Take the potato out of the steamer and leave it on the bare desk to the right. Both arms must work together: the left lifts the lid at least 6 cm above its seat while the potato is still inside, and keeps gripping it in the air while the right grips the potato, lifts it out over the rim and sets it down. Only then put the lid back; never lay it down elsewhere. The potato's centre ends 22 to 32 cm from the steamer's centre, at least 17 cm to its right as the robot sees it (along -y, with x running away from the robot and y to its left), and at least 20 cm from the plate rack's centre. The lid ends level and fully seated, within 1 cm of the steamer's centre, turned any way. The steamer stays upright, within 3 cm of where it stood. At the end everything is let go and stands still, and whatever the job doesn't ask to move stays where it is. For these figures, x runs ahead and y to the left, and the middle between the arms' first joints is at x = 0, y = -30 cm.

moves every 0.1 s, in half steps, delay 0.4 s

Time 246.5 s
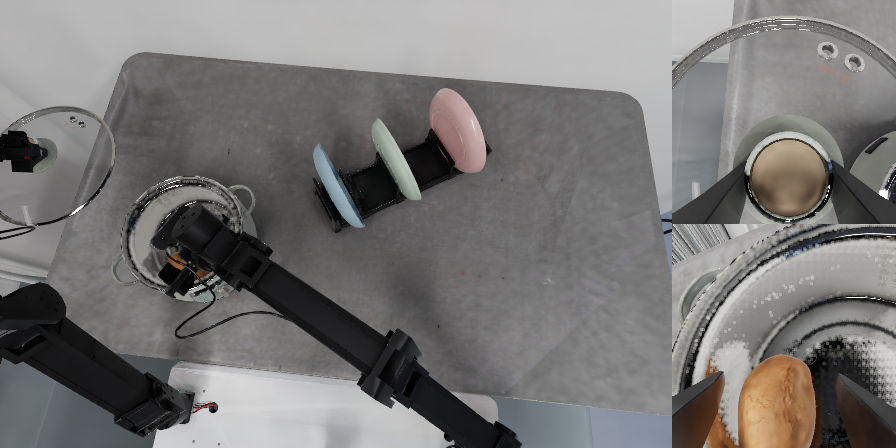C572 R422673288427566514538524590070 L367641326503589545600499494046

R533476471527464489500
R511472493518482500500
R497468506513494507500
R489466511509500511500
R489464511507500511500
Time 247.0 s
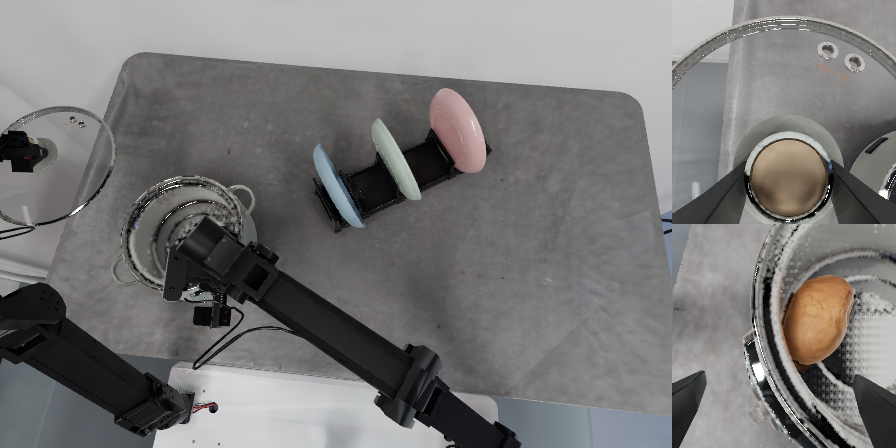C572 R437672275444583502499497600087 L367641326503589545600499494046

R487462511507500511500
R487462511507502511500
R493476507505502510500
R495486507503500506500
R496490504
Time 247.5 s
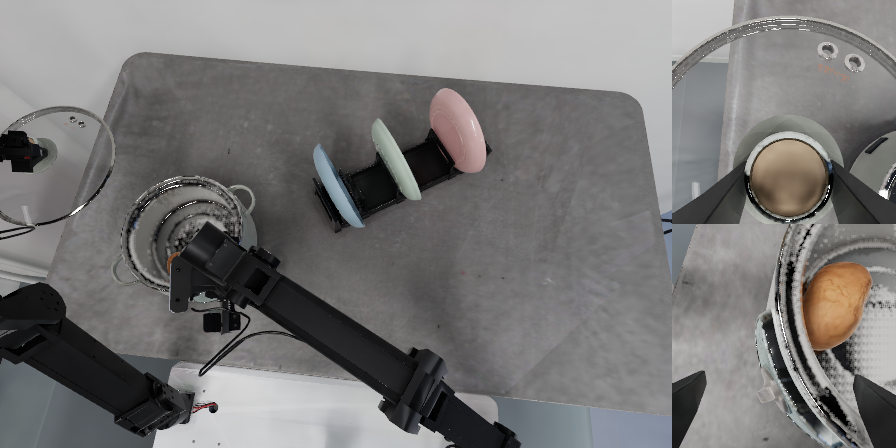C572 R438672274446584501492494600087 L367641326503589545600499494046

hold
R502508498
R500506498
hold
hold
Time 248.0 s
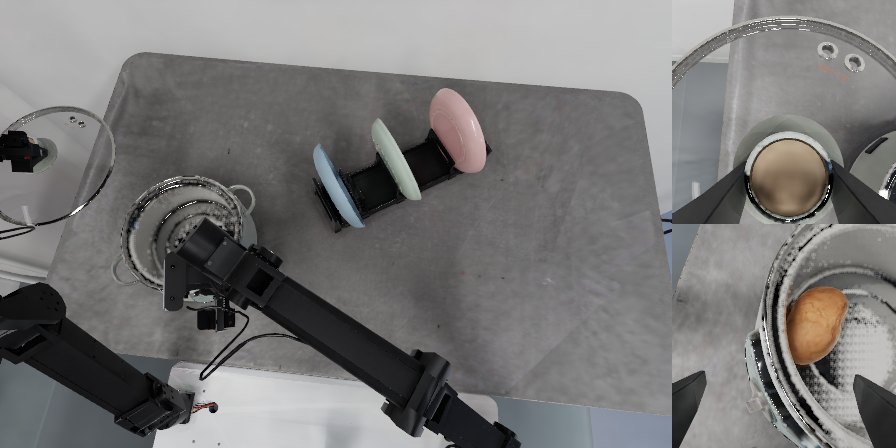C572 R437668275442581504493490599087 L367641326503589545600499494046

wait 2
R487508493502478502500
R476518484504456504500
R486538477503440508500
R498550474501432510500
R508552483501442510500
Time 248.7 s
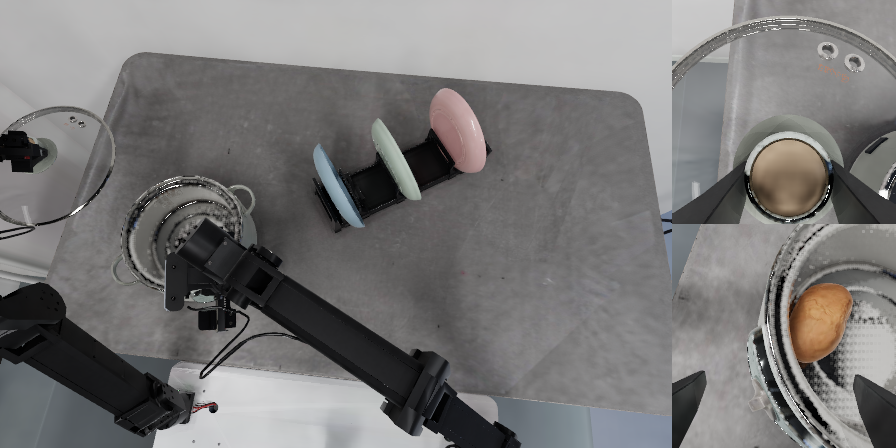C572 R436668275442581503491490599087 L367641326503589545600499494046

R519558484503452506500
R513546487504470500500
R505536489505486493500
R501526490505496491500
R499522492505500491500
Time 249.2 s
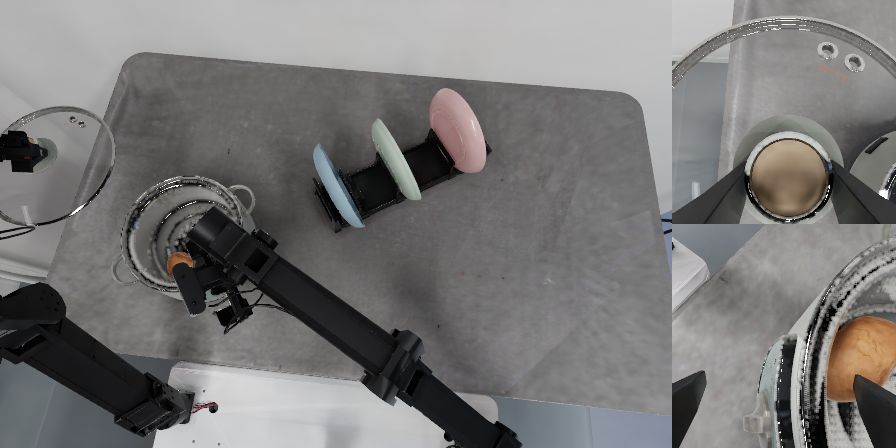C572 R435679271441578478451488587087 L367641326503589545600499494046

R490514497501512492500
R480508502499524490500
R472504503493536493500
R470504499487544493500
R466496503484550498500
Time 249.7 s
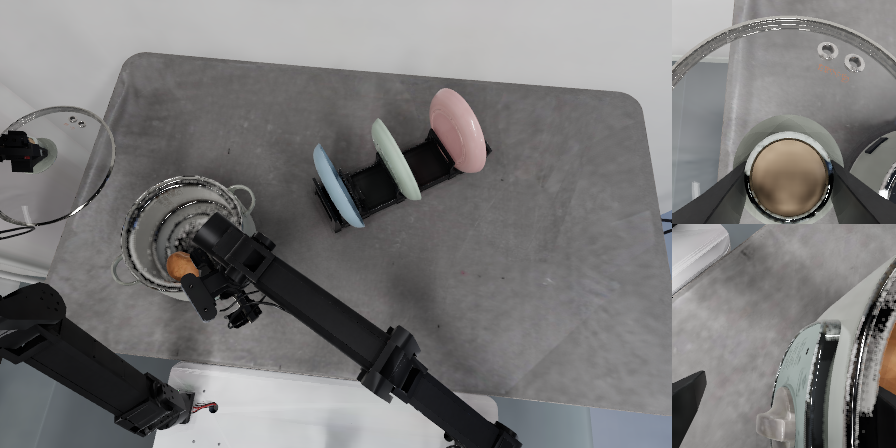C572 R436686270446581475444488582087 L367641326503589545600499494046

R463486508482552502500
R465486509480548504500
R467488511482546504500
R481498508488530501500
R492502503496514500500
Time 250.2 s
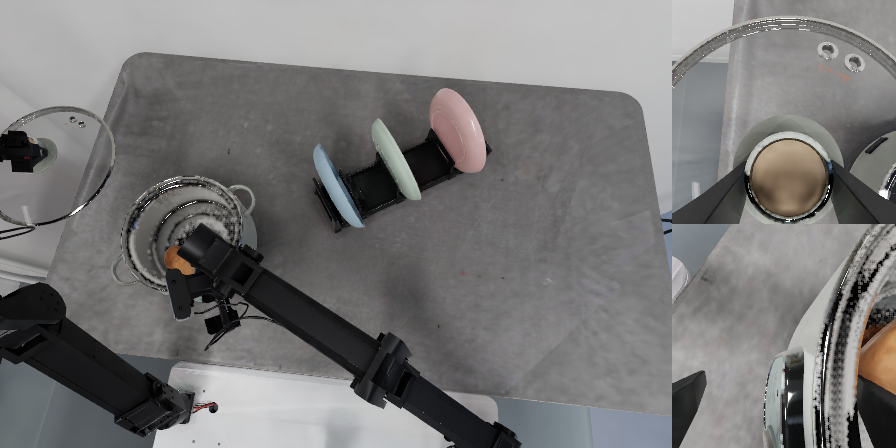C572 R429686270444581485470497595087 L367641326503589545600499494046

R496500502
R496494504
R496490504
R498494502
R498494502
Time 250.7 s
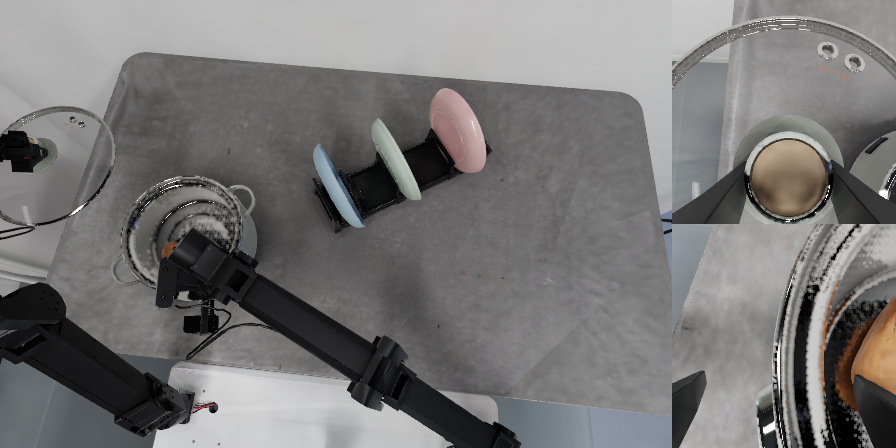C572 R425686271440579490493507599087 L367641326503589545600499494046

R498494502
R498496500
hold
hold
hold
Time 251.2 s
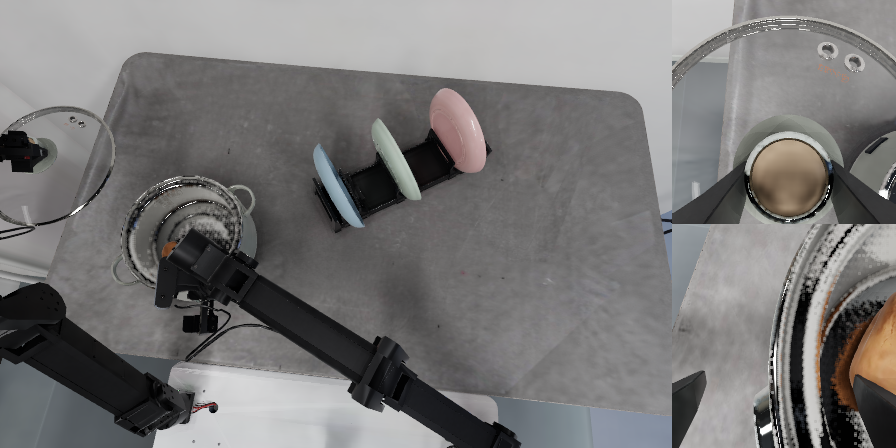C572 R425685271440579491494506600087 L367641326503589545600499494046

hold
R514506501510482497500
R528508503520466496500
R539508508522464494500
R539504512520472494500
R520500516506496495500
R502496524496518498500
R490500517488530501500
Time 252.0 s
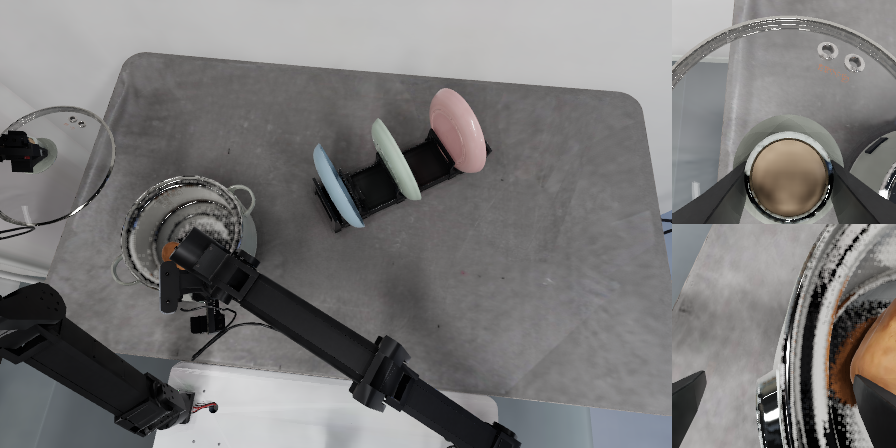C572 R427686271442581490482499598087 L367641326503589545600499494046

R484506505482532500500
R470500501478538506500
R464498497475542508500
R460494502471546513500
R458490506469548515500
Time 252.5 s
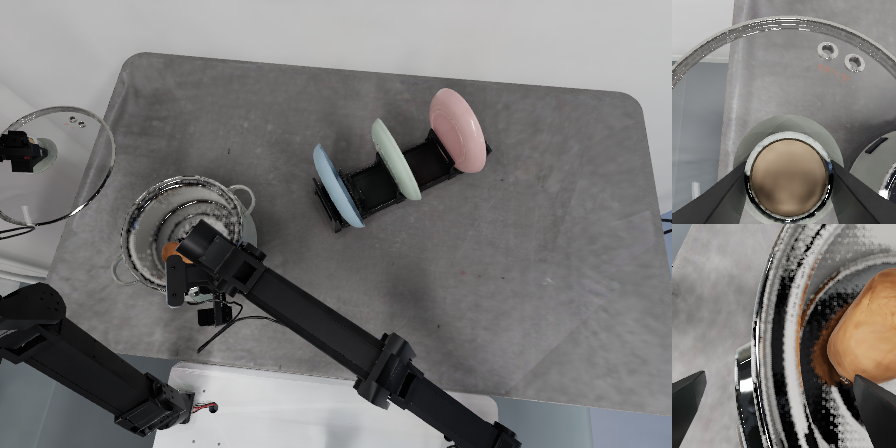C572 R429684275443582494487498599087 L367641326503589545600499494046

R459492510467548515500
R459492510467546517500
R459498512471546517500
R459498514475546516500
R469488513487536511500
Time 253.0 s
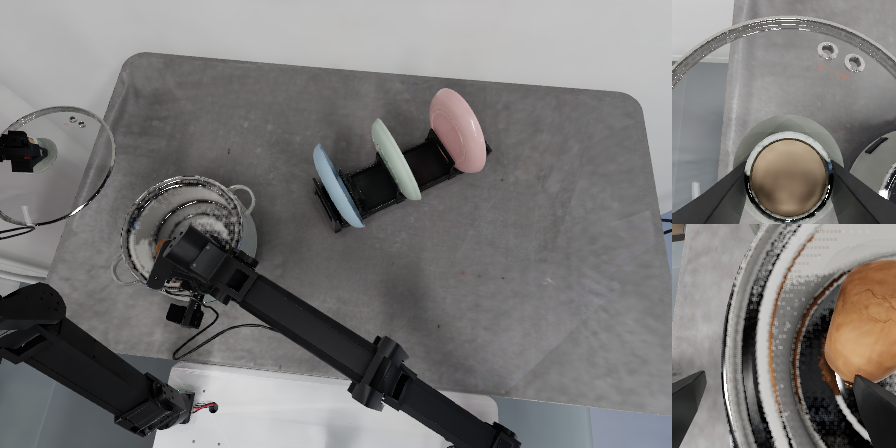C572 R421682275435576499520519596087 L367641326503589545600499494046

R483482512495526507500
R498464524501522508500
R505444536505522512500
R516442559509522513500
R525458578511522513500
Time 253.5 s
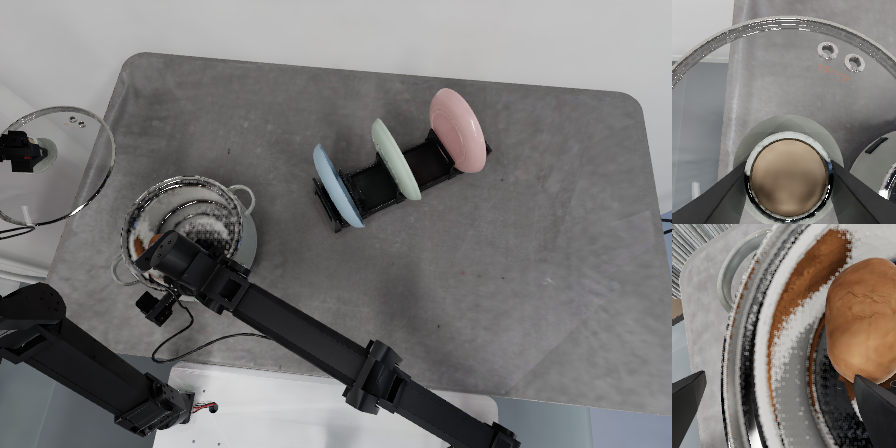C572 R413680277427568508545539580087 L367641326503589545600499494046

R527486574509518505500
R522496560506514501500
R509498529504506502500
R505508512
R503506506
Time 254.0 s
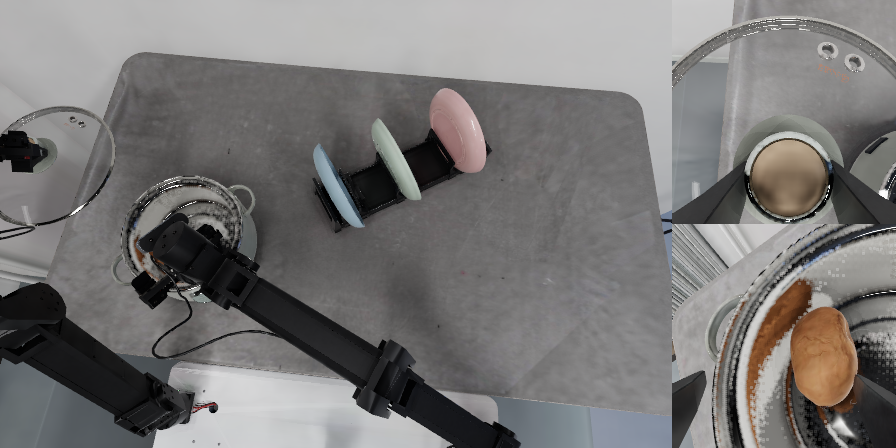C572 R416671287425562522555540574087 L367641326503589545600499494046

R501498506
R501496508
R501494508
R501496506
hold
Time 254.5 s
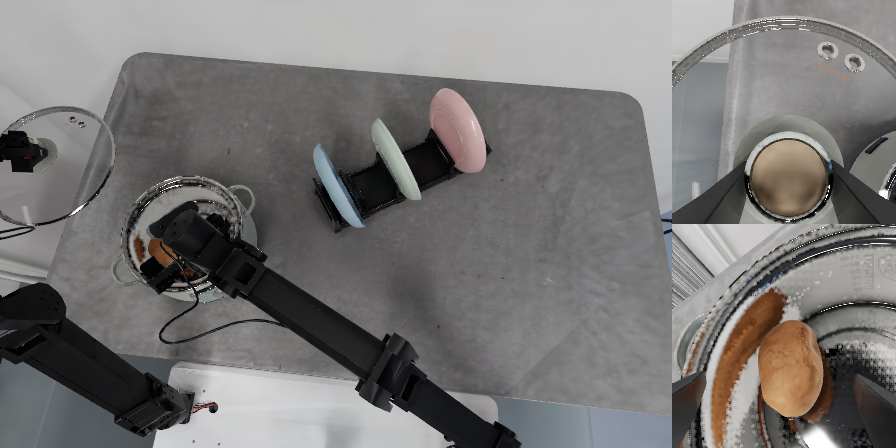C572 R418671292426562526558539572087 L367641326503589545600499494046

hold
hold
hold
R488512501496500502500
R474526500495500507500
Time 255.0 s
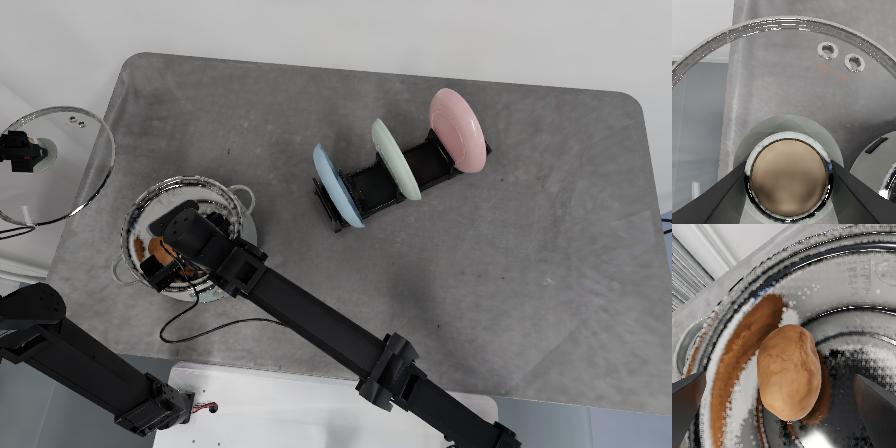C572 R418671293426561526558539572087 L367641326503589545600499494046

R470554499487502507495
R468568497483502510495
R472558497481504510494
R478544498483504512500
R486532497485504509500
R490526499489502507500
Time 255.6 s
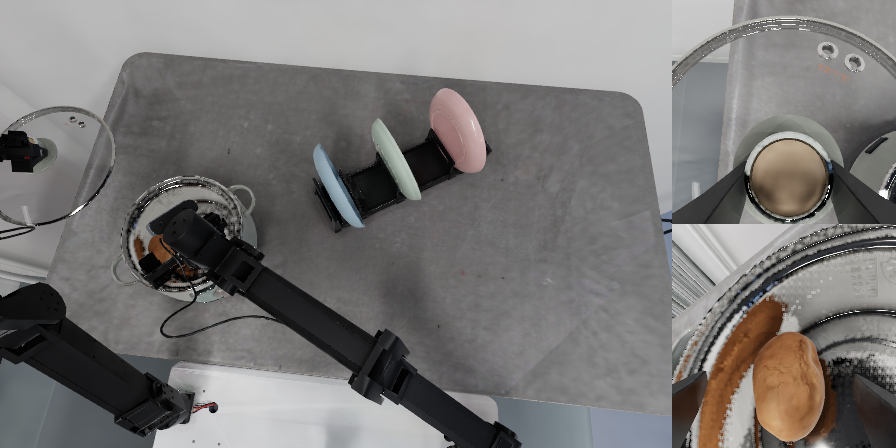C572 R414676294424559526557543570084 L367641326503589545600499494046

R492524499488502503500
R494524497490502503500
R497524492492500499500
R497512494
R497500494
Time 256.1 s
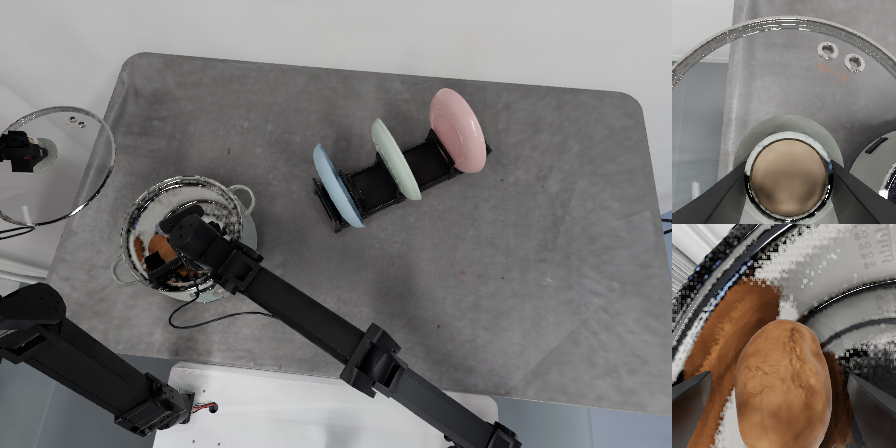C572 R410684295421556523556554563080 L367641326503589545600499494046

R499508494
R499510494
R501514494
R501512494
hold
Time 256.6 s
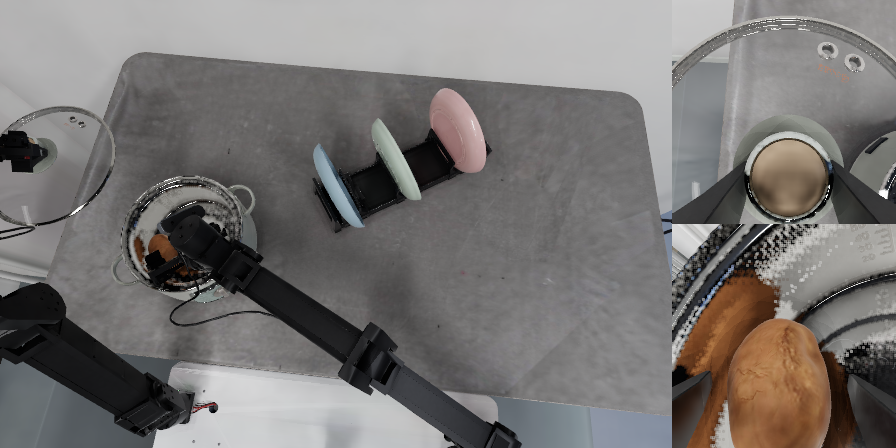C572 R409686295420556523556556561080 L367641326503589545600499494046

hold
hold
R500502496498500500490
R499504494498500500490
R500502496500500500460
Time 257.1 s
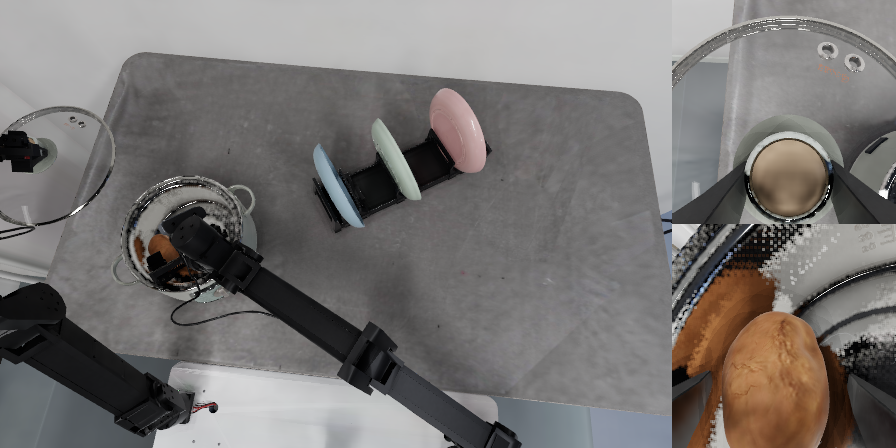C572 R409687294421557522556556561080 L367641326503589545600499494046

R498500498500500502460
R500502504502502500460
R500500504502502500460
R502500504502502500460
R502502504502502500460
R500502504
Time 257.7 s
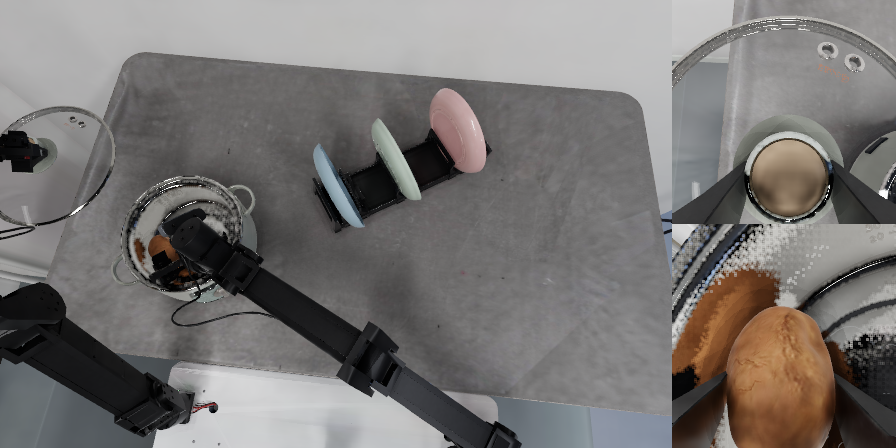C572 R409688293420556520555557560058 L367641326503589545600499494046

R500500504
hold
hold
hold
R502486500
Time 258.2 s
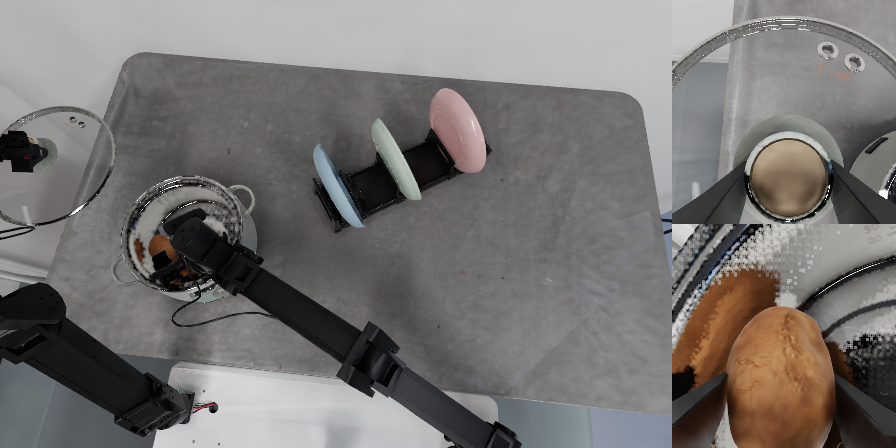C572 R409687293420556521556557560058 L367641326503589545600499494046

R504472502502500502490
R508452503506498501490
R511430505509498505490
R517412506513500507490
R519404506513500507490
R530396503513500505490
R546398498512502503490
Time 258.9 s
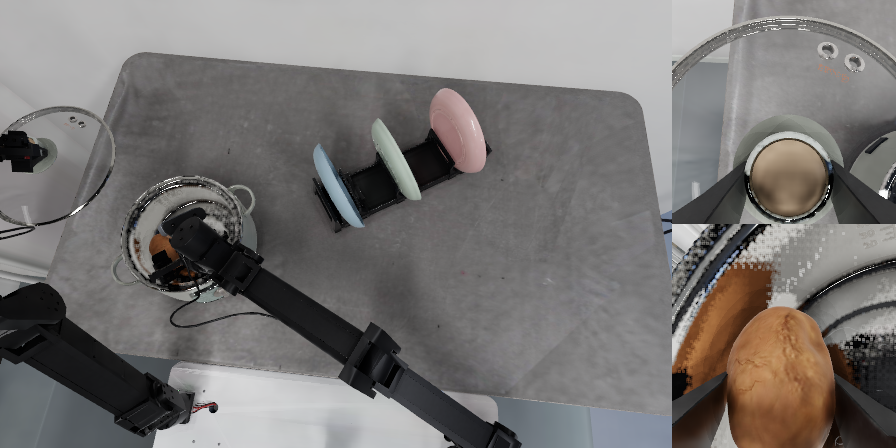C572 R411685293421557521557556561058 L367641326503589545600499494046

R582414492512502499490
R607430488512502499490
R625450486512502499490
R627462482512502499490
R626480476512504497490
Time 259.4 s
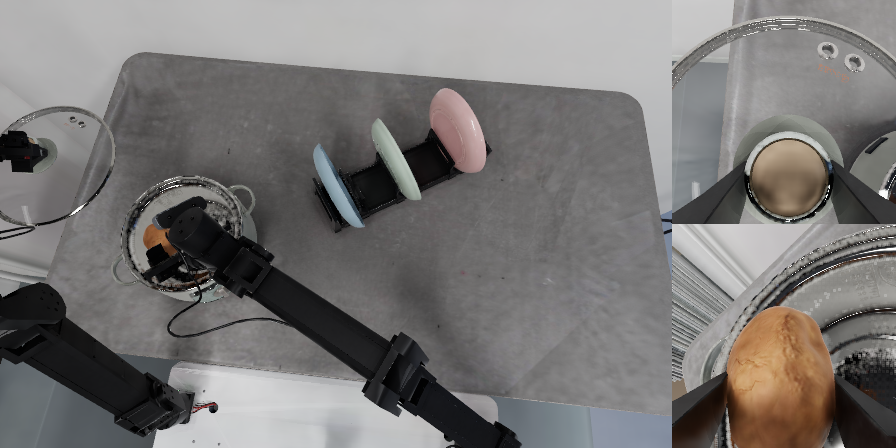C572 R419666292421555526557552564058 L367641326503589545600499494046

R626492470510506497490
R621508466510510495490
R619518467509512493490
R600546472507512493490
R584570478508510495490
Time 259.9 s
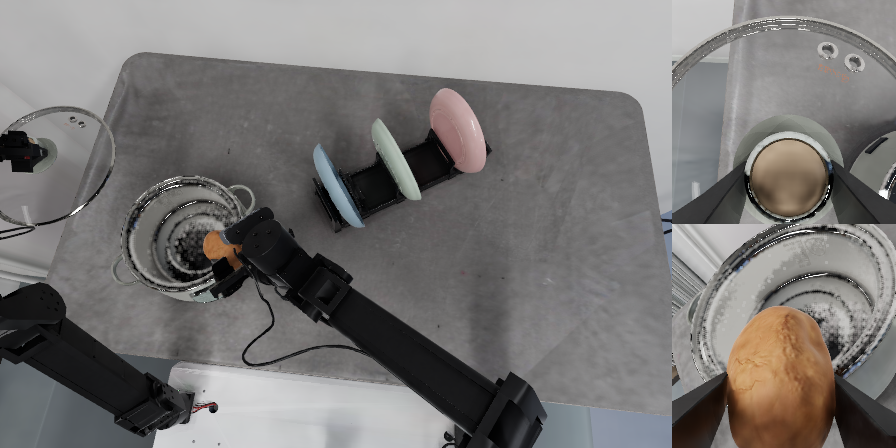C572 R451661286426559532562544564058 L367641326503589545600499494046

R561594484508508495490
R543598490508506499490
R522582500510504503490
R513566505508502503490
R499536510509500507490
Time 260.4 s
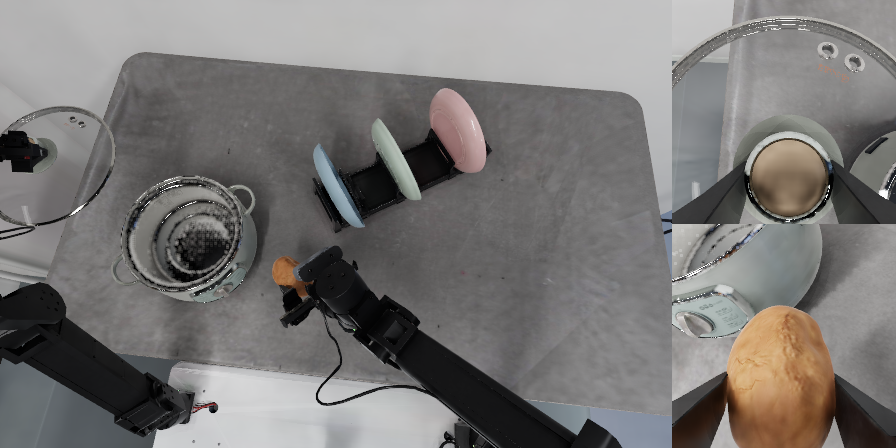C572 R478677277435565539572537559058 L367641326503589545600499494046

R495518511507500507490
R493508509507500505490
R492506505505500506490
R496504502
hold
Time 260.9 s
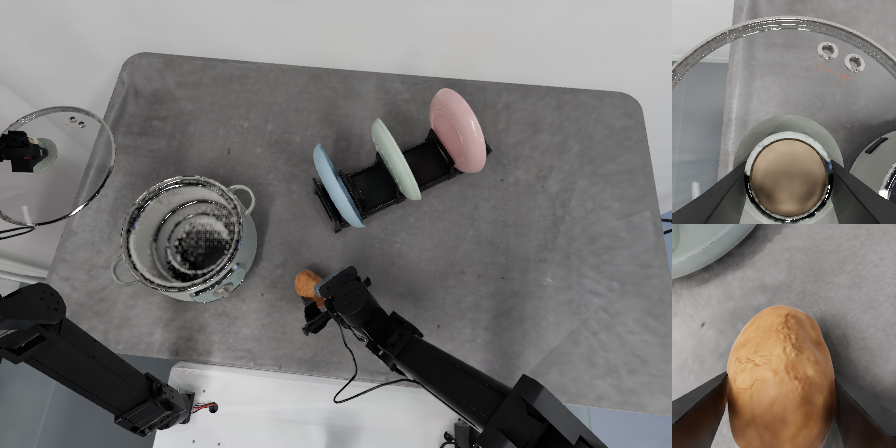C572 R484698275438566542574533558058 L367641326503589545600499494046

R502502498
R502502498
R502502498
R504502498
R502502498
